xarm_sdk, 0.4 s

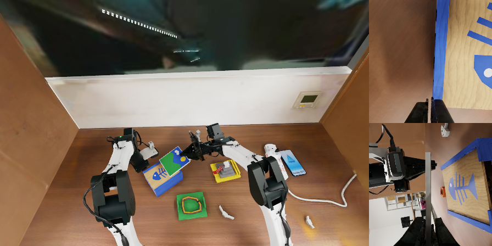R 428 95 162, -14 95 -27, 2 -27 -96, 4. L 398 292 104, 13 -14 -98, -80 -60 -2, 0. Camera -49 68 882, 69 2 -72, 0 -100 -3
right.set_servo_cartesian([428.5, 94.8, 162.3, -105.6, 1.0, 8.0])
right.set_gripper_position(38)
left.set_servo_cartesian([398.5, 292.2, 103.5, -178.8, -11.2, -53.2])
left.set_gripper_position(0)

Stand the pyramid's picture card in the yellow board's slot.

right.set_servo_cartesian([439.9, 44.1, 211.9, -122.8, -15.4, 6.9])
right.set_gripper_position(0)
left.set_servo_cartesian([393.6, 291.9, 101.2, -179.8, -11.6, -53.5])
